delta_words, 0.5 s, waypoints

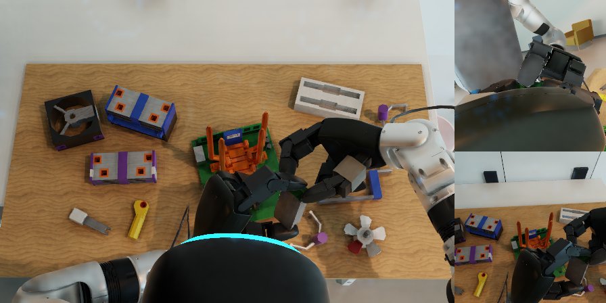R 81 690 236, -74 -6 -67, -65 31 70, 29, tips -30 66 135, -30 101 127, -56 40 57. L 80 706 215, 98 16 13, 7 -83 55, 63, tips 8 47 133, 8 121 137, 43 42 57. Camera 859, -1 92 38, 100 1 0

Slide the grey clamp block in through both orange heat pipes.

R up 1 away 3 close 29i500500500 L down 1 tipaway 0 open 20t503492500i501508500
